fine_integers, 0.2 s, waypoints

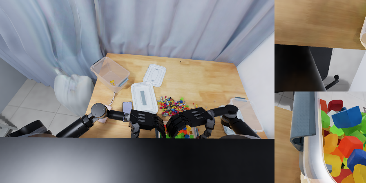R 241 -325 138, -93 37 5, 26 72 -64, 106, tips -35 85 167, 35 199 218, 32 226 194, 36 243 161. L 223 -48 151, -92 -40 -3, -31 66 68, 107, tips -30 -94 161, 30 -207 205, 24 -232 180, 23 -249 148. Base. Camera 114 1 914, 50 1 -86, 1 -100 0
24135,-32475,13765,-7842,-13092,2525,10608,-3545,8511,16721,3474,19892,21834,3153,22566,19397,3576,24348,16136,22333,-4792,15074,8862,-13464,-2623,10684,-3038,-9391,16138,3044,-20663,20504,2427,-23207,18005,2313,-24861,14753,0,0,0

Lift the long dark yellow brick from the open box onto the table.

24117,-32439,13898,-7858,-13164,2488,10609,-3464,8504,16785,3511,19916,21854,3222,22602,19423,3569,24353,16141,22332,-4937,15038,8881,-13543,-2651,10632,-3006,-9418,16103,3158,-20716,20534,2451,-23219,18012,2277,-24838,14741,-1,-1,-3
